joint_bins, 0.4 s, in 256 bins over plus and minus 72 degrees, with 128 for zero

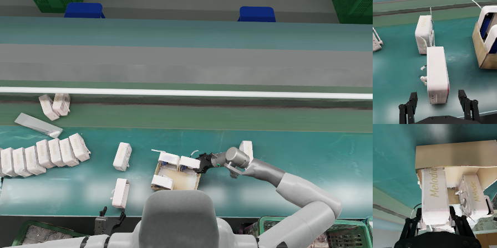R joints 51 56 -75 -112 -138 -41 -27, 355 -65 145, 14 56 -82, -97 24 1, 43. L joints 45 81 57 -120 -19 -47 65, 157 295 103, 89 -9 -44, -10 -100 0, 71. Camera 22 1 1258, 44 -1 -90, 1 -100 2

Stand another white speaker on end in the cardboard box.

131 127 120 132 130 134 132 0 128 128 128 128 128 128 128 253
